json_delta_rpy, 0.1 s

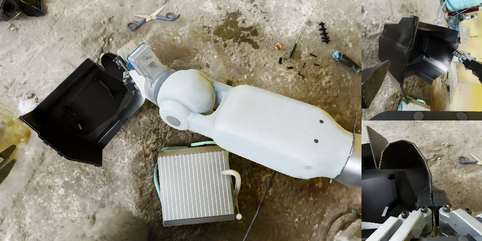R 545 73 212, 47 42 -78, 69 -72 3, 3. L 321 296 269, 80 -41 -44, 28 -39 87, 100. Camera 306 8 878, 14 -11 -98, -1 -99 11

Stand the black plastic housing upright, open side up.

{"right": {"position": {"x": 2.5, "y": 1.9, "z": 0.1}, "rotation": {"roll": -0.9, "pitch": -1.9, "yaw": 3.3}, "grip": 0.00}, "left": {"grip": 1.00}}
